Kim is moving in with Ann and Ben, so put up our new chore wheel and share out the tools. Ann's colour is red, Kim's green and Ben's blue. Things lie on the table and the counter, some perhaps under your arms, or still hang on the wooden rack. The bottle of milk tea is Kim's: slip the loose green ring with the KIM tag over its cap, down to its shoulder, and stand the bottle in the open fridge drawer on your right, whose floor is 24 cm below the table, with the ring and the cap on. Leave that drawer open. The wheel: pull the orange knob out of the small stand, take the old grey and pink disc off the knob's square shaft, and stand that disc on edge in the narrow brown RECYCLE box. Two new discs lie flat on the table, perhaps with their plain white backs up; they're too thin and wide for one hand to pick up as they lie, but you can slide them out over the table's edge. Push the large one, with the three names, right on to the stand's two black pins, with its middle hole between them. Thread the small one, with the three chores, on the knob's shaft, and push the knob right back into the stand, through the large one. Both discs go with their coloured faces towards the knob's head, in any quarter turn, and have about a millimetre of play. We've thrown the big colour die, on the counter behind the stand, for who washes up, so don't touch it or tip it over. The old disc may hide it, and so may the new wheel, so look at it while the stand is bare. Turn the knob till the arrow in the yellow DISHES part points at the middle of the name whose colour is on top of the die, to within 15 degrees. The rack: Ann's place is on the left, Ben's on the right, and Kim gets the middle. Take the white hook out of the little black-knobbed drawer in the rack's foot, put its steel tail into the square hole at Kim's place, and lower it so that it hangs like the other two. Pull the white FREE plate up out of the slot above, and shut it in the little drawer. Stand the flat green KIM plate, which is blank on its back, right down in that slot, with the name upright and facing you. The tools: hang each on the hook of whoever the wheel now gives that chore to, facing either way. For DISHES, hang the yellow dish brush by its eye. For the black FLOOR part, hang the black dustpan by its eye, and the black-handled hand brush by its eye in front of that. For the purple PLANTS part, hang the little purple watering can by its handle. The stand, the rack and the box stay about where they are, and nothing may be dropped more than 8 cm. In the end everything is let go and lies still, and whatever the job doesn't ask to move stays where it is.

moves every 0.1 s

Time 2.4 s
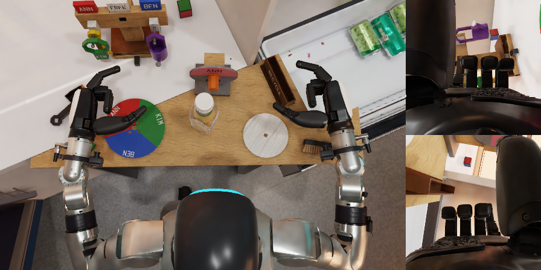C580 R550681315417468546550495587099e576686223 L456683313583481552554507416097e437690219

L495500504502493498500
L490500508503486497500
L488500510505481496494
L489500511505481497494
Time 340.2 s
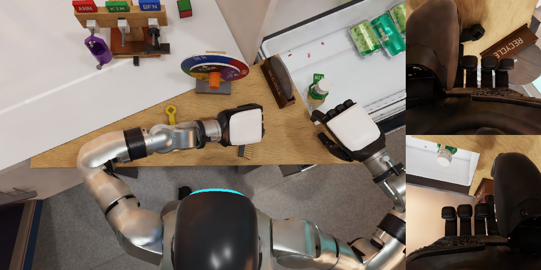C580 R569698293442580515451452572036e582675221 L526716299528595516404527507016e444669272

L500503497
L500502498
L499502498
L499502498
L500502498
L499502498
L499502498
L500502498
L500502498
L499502498
L499502499
L500501498
L500501499
L499501499
L499501499
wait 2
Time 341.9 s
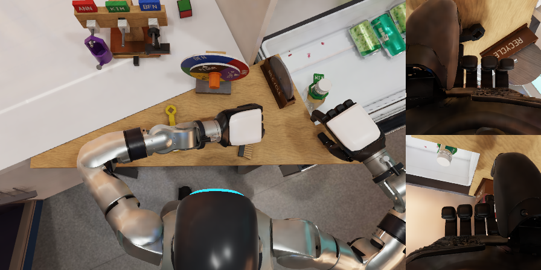C580 R569698293442580515451452572036e582675221 L526716299528595516404527507016e444669272

L500501499500500500485
L500501499500500500485
L500501500500500500489
L500501499500500500489
L500501499500500500489
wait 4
L499487499
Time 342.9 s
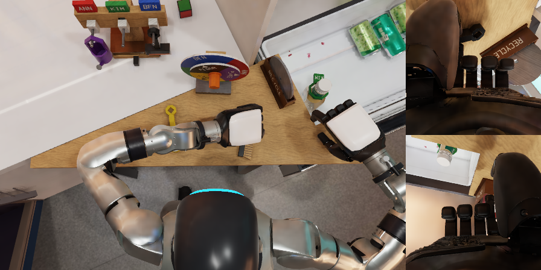C580 R569698293442580515451452572036e582675221 L526716299528595516404527507015e443669271

L498474498499499500490
L488473502504494497490
L481472512512487491490
L475475518518484488490
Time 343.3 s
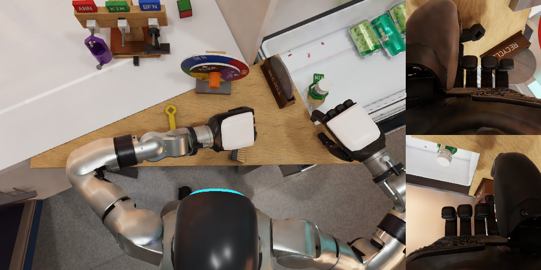C580 R569698293442580515451452572036e582675221 L519713297526595519404527501015e438668267

L476474519522485488490
L476473518523486487490
L475472517524487487490
L473472517525488487490
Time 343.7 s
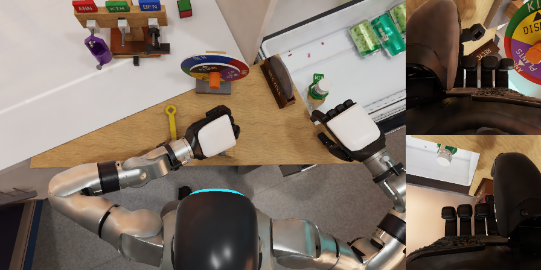C580 R569698293442580515451452572036e582675221 L508710300531586541408537491015e430669254

L473472516525489488490e486502466
L471470516526490489490
L470466519528491490490
L468463523531492493490
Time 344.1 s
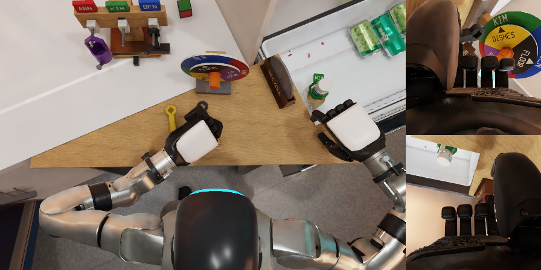C580 R569698293442580515451452572036e582675221 L497706303532571563413549489015e426670244

L468465522530493495490
L468467522529494498490
L468468522528494500490
L469468523528495503490
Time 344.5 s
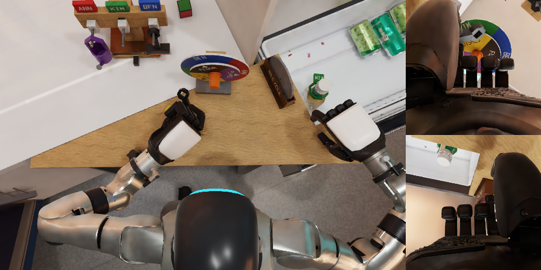C580 R569698293442580515451452572036e582675221 L486700310527551582414551497015e426670241

L471469523528497505490
L474470524527498508490
L475472524526499509490
L477471525526500511490
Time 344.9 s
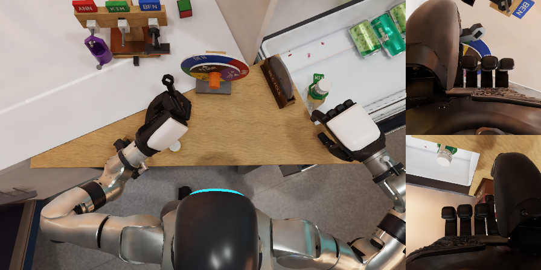C580 R569698293442580515451452572036e582675221 L478693317522530593410542508015e426672242

L478473524524500511490
L483478518517499508490
L486481516515499508490
L487481515514499508490
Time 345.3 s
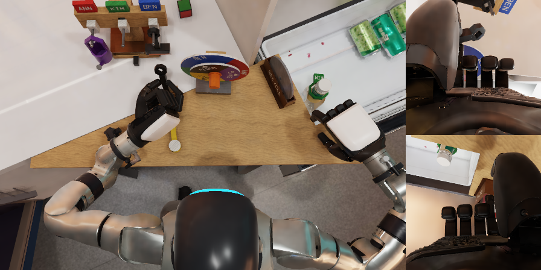C580 R569698293442580515451452572036e582675221 L473690323520518596406530514015e427674244

L488481515515500509490
L490482511512500507490
L492483510511500506490
L493484509510500506490
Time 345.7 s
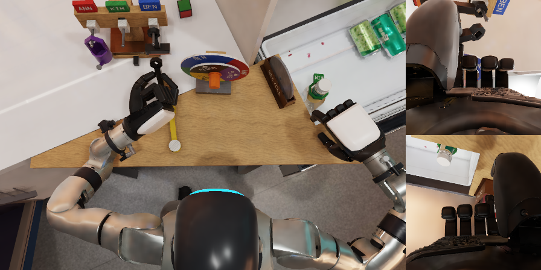C580 R569698293442580515451452572036e582675221 L470689327519511598404521516015e428675246

L494484510510500506490
L493485509510501506490
L493485509510501506490
L493485508509500506490
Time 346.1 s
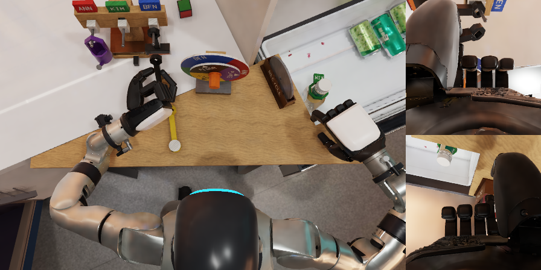C580 R569698293442580515451452572036e582675221 L470688329521507598403513520015e429675248

L494485506507499503490
L497486503506499502490
L497486503505499500490
L497485502505500500490
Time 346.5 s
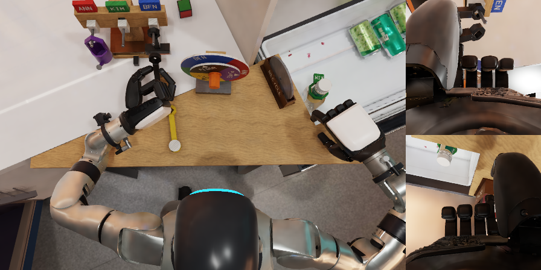C580 R569698293442580515451452572036e582675221 L469688330520506598402510519015e429675248

L497485502505500500490
L496487502505499500490
L495491502503498499490
L497494502
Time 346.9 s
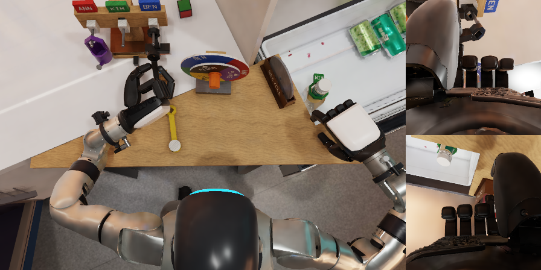C580 R569698293442580515451452572036e582675221 L469685330520503598402509520015e429675249

L499497501
hold
hold
hold
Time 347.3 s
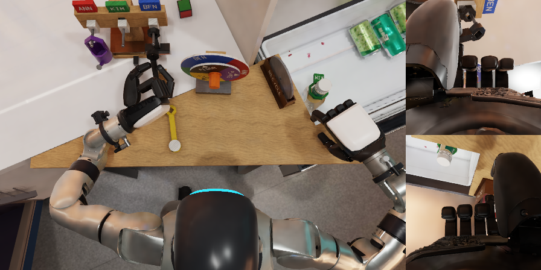C580 R569698293442580515451452572036e582675221 L469684330520502598402510519015e429675249

hold
L500499506501500500490
L500497511503500499490
L500499510
L499502505
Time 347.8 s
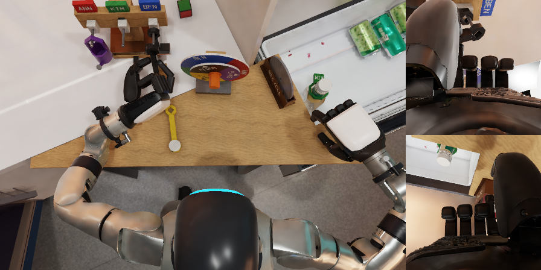C580 R569698293442580515451452572036e582675221 L468683333519499598402510519015e430677251

L500502505
L501501509
L501502511
L500503510
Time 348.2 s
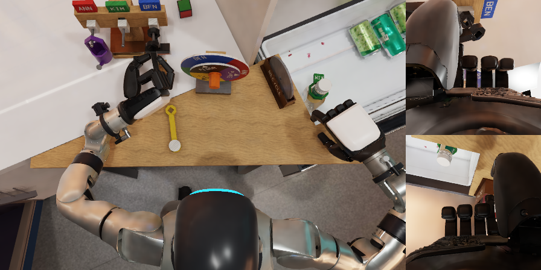C580 R569698293442580515451452572036e582675221 L469683335520499598402510520015e431677252

L500503508
L500503508
L500503508
L501502508
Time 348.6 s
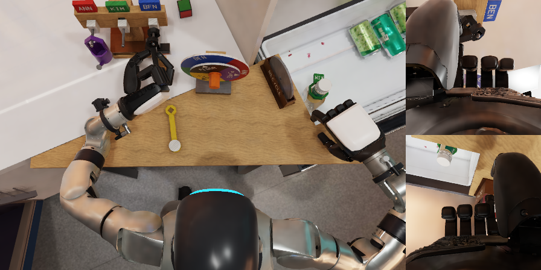C580 R569698293442580515451452572036e582675221 L468683338519499598402510519015e433678254

L501502505e502497506
L501502503
L500504500
L499504500
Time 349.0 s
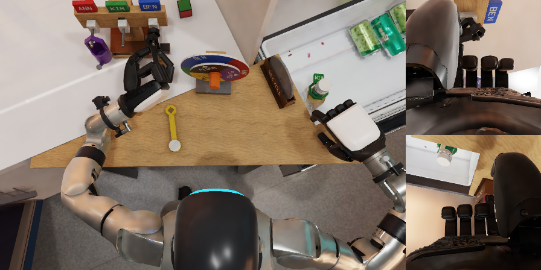C580 R569698293442580515451452572036e582675221 L468683339519499598402511519015e433678256

L501503499
L501503500
hold
hold
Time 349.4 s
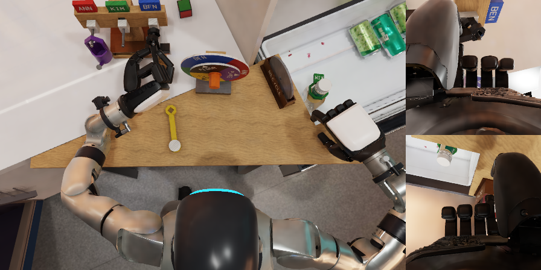C580 R569698293442580515451452572036e582675221 L468683339519499598402510519015e433678256

hold
hold
L501501501501500500490
L501502502502500500490
L501502503503500500490
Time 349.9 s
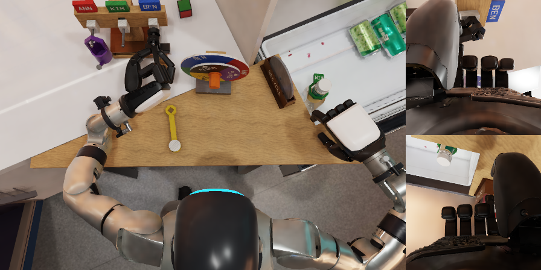C580 R569698293442580515451452572036e582675221 L469684339520498598402510520015e434679256

L500501504504500500490
L499500503
hold
hold
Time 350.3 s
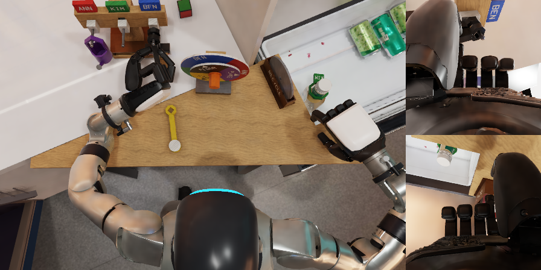C580 R569698293442580515451452572036e582675221 L469684340520495598402509520015e436680258

hold
hold
L500500500500500500526
L500500500500500500526
L500501500500500500516
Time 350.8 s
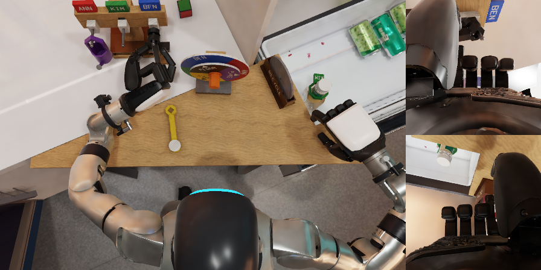C580 R569698293442580515451452572036e582675221 L469684340520495598402509520028e436680258

L500501500500500500506
hold
hold
hold
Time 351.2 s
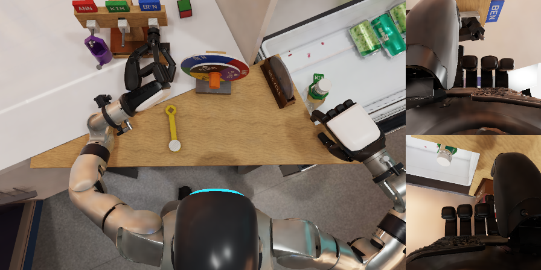C580 R569698293442580515451452572036e582675221 L469684340520495598402509520029e436681258

hold
hold
hold
hold
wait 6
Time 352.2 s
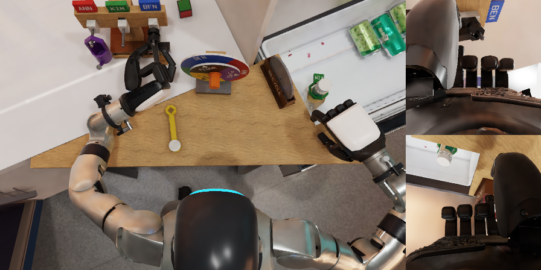C580 R569698293442580515451452572036e582675221 L469684340520495598402509520029e435680257

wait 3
L498501488
L497501476499499500500
L498502471497500500500
L504503472494503500500
